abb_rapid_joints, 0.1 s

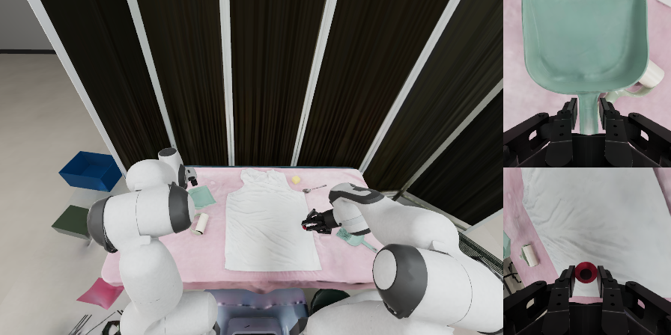R joints 20 -15 -33 -157 48 133 -68, 386 -215 172, 14 64 -75, -40 -66 -64, 26. L joints 8 12 6 -128 -2 139 32, 523 374 135, -2 -1 -100, -88 -47 2, 27. Camera -129 33 1085, 69 1 -73, 3 -100 1
T_ROB_R: MoveAbsJ [19.8,-15.1,-33.3,-157.4,48.3,133.3,-68.5], vmax, fine, tool0;
T_ROB_R: g_MoveTo 26.3;
T_ROB_L: MoveAbsJ [7.6,11.6,5.8,-128.4,-2.2,138.7,31.6], vmax, fine, tool0;
T_ROB_L: g_MoveTo 26.6;

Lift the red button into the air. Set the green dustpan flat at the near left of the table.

T_ROB_R: MoveAbsJ [24.5,-10.3,-35.5,-154.8,59.5,128.1,-78.6], vmax, fine, tool0;
T_ROB_R: g_MoveTo 0.5;
T_ROB_L: MoveAbsJ [9.4,5.1,6.9,-137.0,-0.7,141.9,38.9], vmax, fine, tool0;
T_ROB_L: g_MoveTo 0.1;
